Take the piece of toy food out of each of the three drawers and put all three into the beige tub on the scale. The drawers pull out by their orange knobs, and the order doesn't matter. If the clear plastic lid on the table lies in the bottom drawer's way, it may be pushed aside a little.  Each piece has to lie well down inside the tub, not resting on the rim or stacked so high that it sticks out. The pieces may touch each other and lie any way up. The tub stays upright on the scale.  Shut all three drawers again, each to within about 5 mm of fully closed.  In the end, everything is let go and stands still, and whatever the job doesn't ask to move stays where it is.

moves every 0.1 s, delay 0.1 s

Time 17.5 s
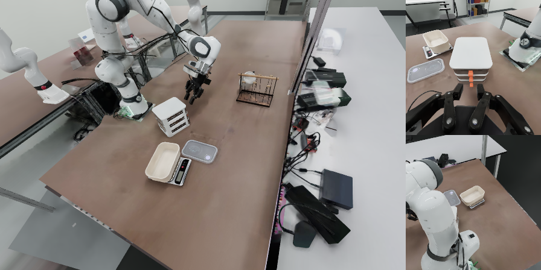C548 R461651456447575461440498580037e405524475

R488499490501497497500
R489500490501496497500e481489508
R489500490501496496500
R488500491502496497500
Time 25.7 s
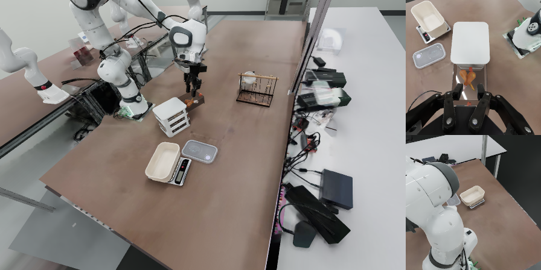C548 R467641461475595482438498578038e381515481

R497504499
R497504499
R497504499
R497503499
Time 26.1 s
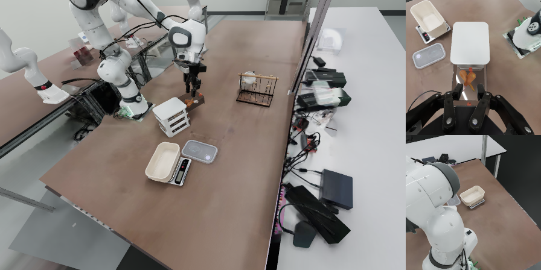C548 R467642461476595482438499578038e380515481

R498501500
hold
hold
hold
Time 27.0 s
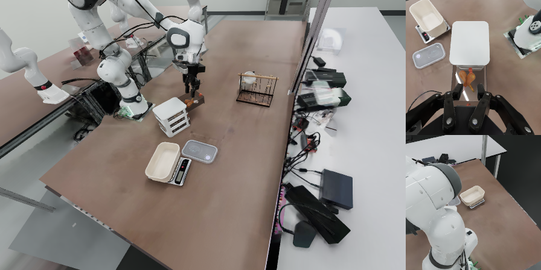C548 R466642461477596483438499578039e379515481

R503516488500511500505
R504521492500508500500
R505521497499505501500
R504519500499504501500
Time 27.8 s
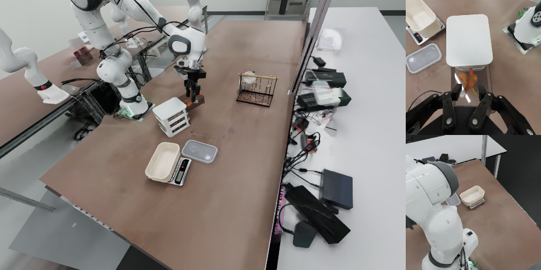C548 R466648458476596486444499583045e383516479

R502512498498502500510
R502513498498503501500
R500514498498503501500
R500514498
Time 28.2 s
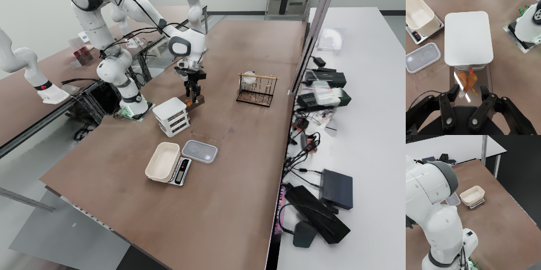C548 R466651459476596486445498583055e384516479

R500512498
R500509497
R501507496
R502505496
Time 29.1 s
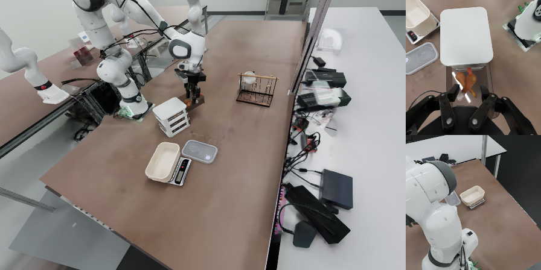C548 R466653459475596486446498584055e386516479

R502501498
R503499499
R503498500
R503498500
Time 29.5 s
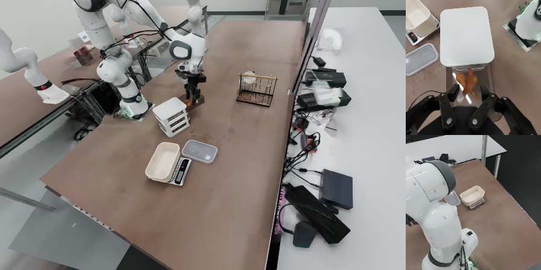C548 R466654458475596485446500584055e387517479

R501499500
R500499499
hold
hold
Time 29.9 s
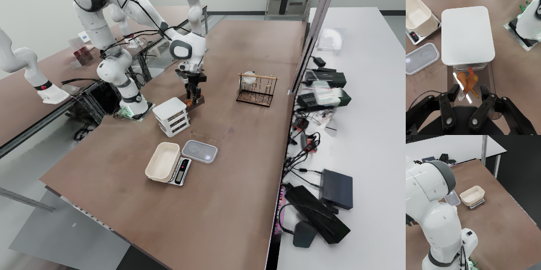C548 R467654458476596485446500584055e387517479

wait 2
R499500500500499500460
R499499500500499500460
R499499500500499500460
R499500501500500500460
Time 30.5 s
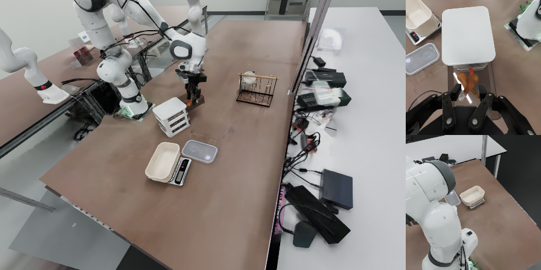C548 R467654458476596484446500584040e387517479

R499500501501500500460
R499500501501500500466
R498500501501500500467
R498500501501500500467
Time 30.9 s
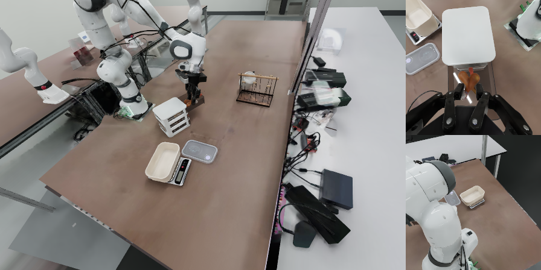C548 R467654458476596484446500584033e386516479

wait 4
R498488501
R498476501
R500456501
R503439502
R509438488501504500490
R514443473501507499490
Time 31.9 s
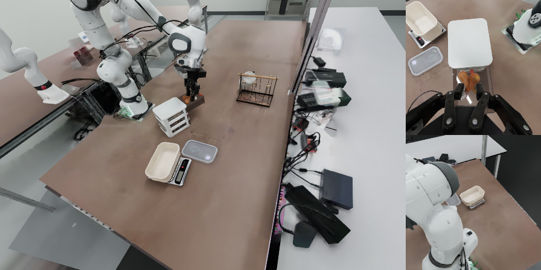C548 R467641456475596484446500584033e382515479

R516465462501510500490
R516483455501511500490
R515497454502512501490
R513503467502509502490
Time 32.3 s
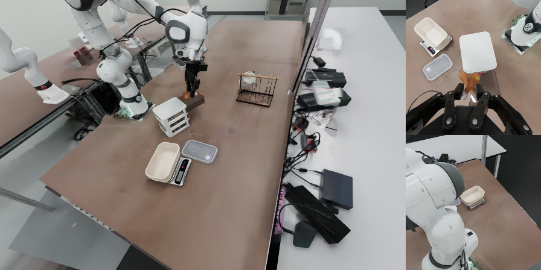C548 R470631444476596486455502589033e380515478

R511505467502509502490
R510505465502510502490
R508504459502511501490
R507503468501509501490
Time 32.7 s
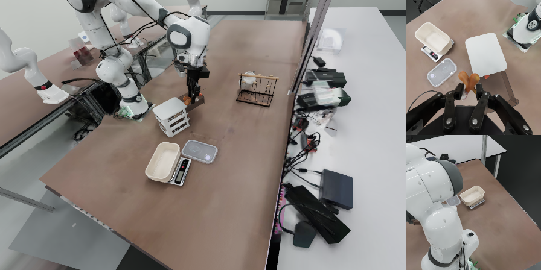C548 R471633433474596489463501593033e385516475

R503503467501508501490
R500504466502508501490
R497504460502508501490
R498503468502506501490
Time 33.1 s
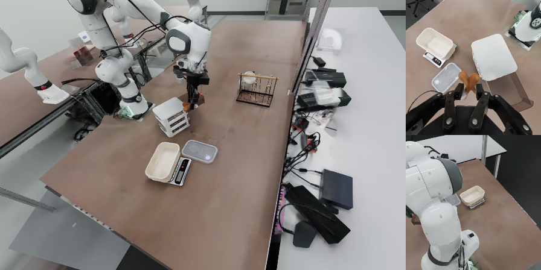C548 R470634422473596491471501596033e388518472

R495504467502506500490
R492505467501507500490
R489506463501508500490
R493505470501506500490
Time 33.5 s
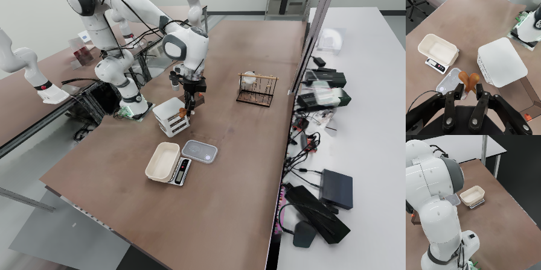C548 R465635411471595493477500597033e389518469

R493506468501506499490
R492507466501506499490
R489508461501507499490
R494507468501506498490
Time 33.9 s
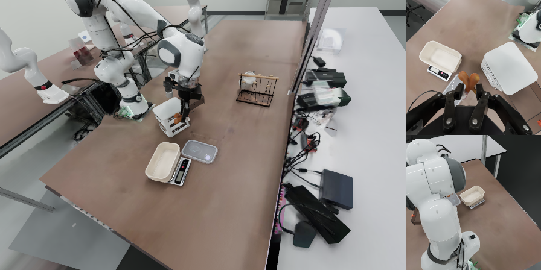C548 R459636402470595495483500599033e390519466

R494508466501506498490
R494508464500506498490
R492509458500507498490
R496508466500505498490
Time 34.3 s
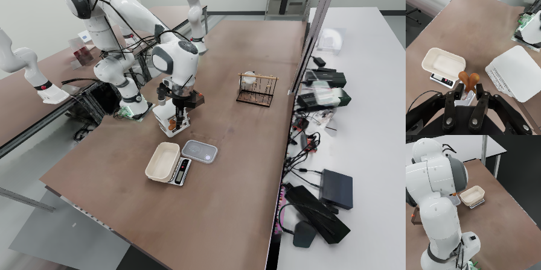C548 R454638392469595497490499599033e391520463

R495509464500506498490
R494509462500506498490
R491510457500507498490
R495508465500506497490
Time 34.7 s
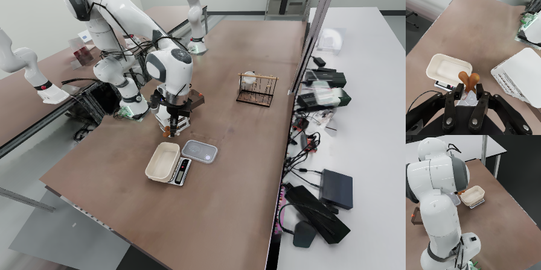C548 R449639382469595499496499600033e393522460

R494509463500506498490
R494509461500506498490
R491510456500507498490
R495509464500505498490
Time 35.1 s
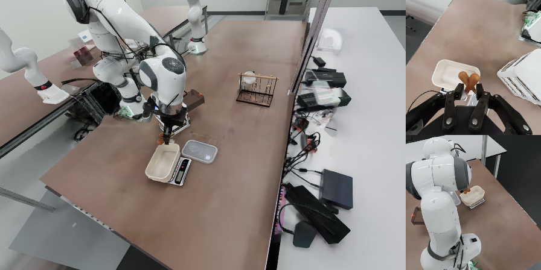C548 R443641372470595502503499600033e395524456

R494509462500506498490
R493510460499506498490
R490510455499507498490
R494509463499505499490
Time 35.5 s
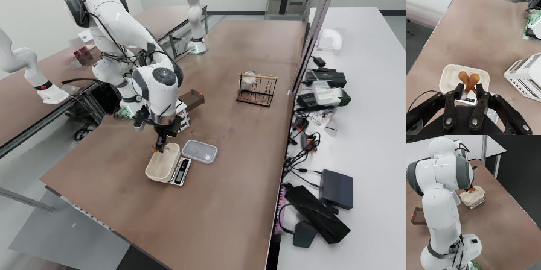C548 R438643363470595503509499600033e397527451

R495518466500507499490
R496527468500509499490
R498528472500509499490
R501536476499508499490
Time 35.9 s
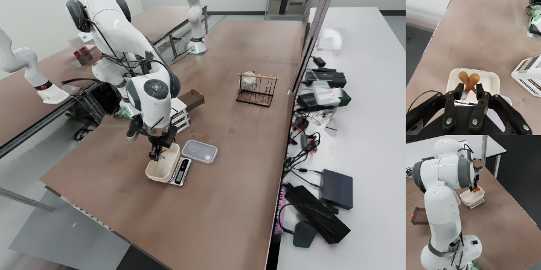C548 R434648355470595506516499599033e399531446

R504540481499508499490
R507532486498506498490
R508530488498505499490
R508527488498504498490
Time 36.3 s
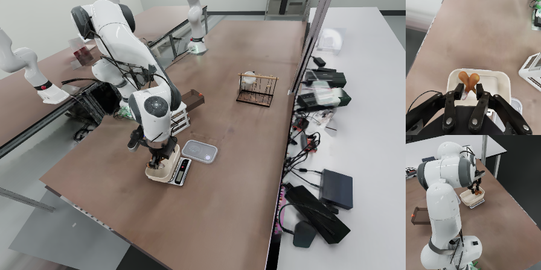C548 R433657352470595508520498598033e403536441

R508526489498504498490
R507520489498503498490
R507518490498503498490
R507516491498503498490
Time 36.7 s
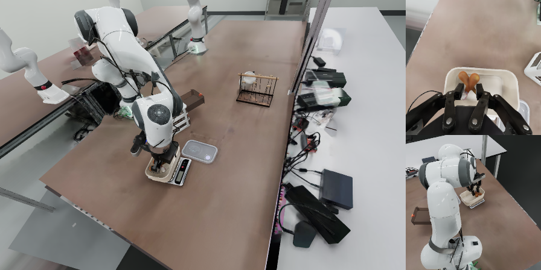C548 R433663351470595508520498598033e404538439

R508515491498503498490
R508515492498503498490
R508515492499503498490
R508515492499503498490
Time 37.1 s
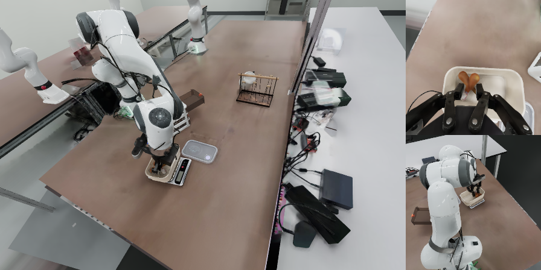C548 R433666351470595508520499598033e405540438

R508515491499503498490
R508513492498503498490
R508510493498502498490
R508508494498502498490
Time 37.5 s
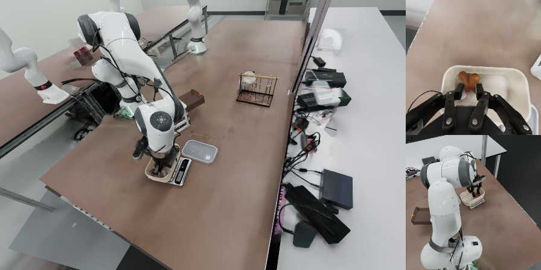C548 R433669350470595508521499598033e406541437

R508506494499503498490
R508505494499503498490
R508505494499503498490
R507505495499502498490
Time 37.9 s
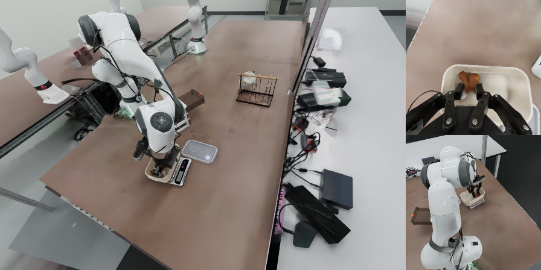C548 R434669350471595508521499598033e406542437

R505504496
R503502498
hold
hold
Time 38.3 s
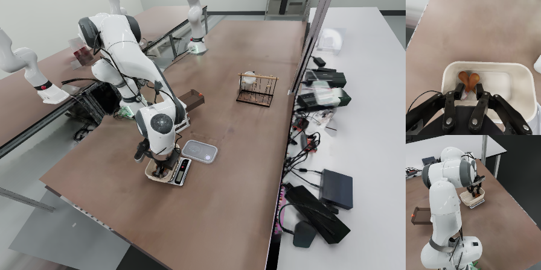C548 R435670349472596507523499597033e407543436

hold
hold
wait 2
R499500501500500500515
R499500501500500500515
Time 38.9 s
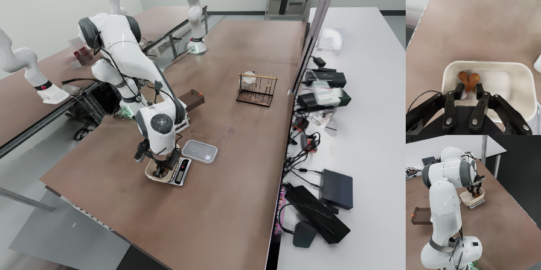C548 R435670348472596507523499597033e407543436

R499500501500500500515
R499500501500500500511
R499500501500500500505
hold
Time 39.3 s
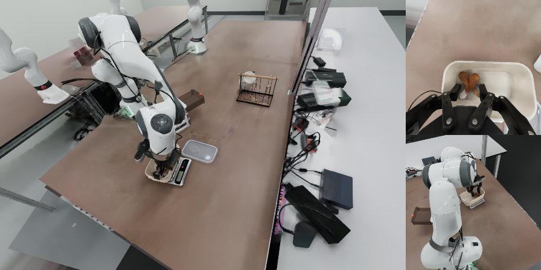C548 R435670348472596507523499597047e406542436

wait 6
R501480501
R503460500
R505441502
R506429504
R511439517501496503500
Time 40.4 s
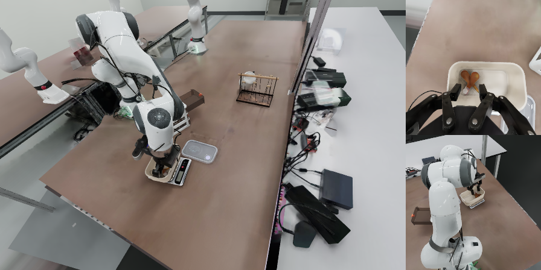C548 R437659348474596507524499597047e404539439

R514454528500492505500
R516469537500489507500
R516481544500488508500
R515488547500488508500
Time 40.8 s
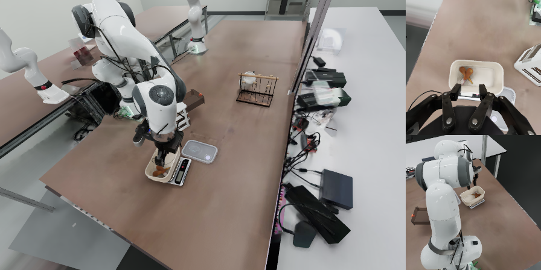C548 R445648356473596505515500599047e402533445

R513490547500488508500
R506490537500491507500
R505489535499491506500
R506488536499490506500
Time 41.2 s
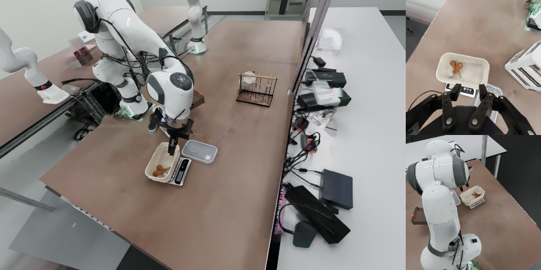C548 R452648368469595502505499600047e403531450

R509487540499489506500
R506488534498491506500
R507488535498491506500
R508488535498490507500
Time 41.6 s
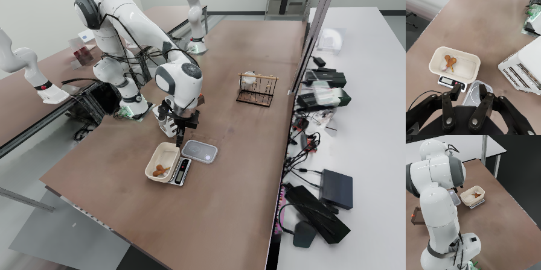C548 R458647379467595499495500600047e403528455

R510488538498489507500
R506489531498491506500
R507489532498491506500
R507488532498490507500
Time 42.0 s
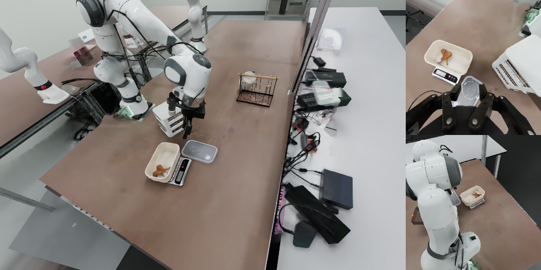C548 R464646390465594496486499599047e403527459

R510488536498489507500
R507488529497491506500
R509488530497491506500
R509488530497490506500
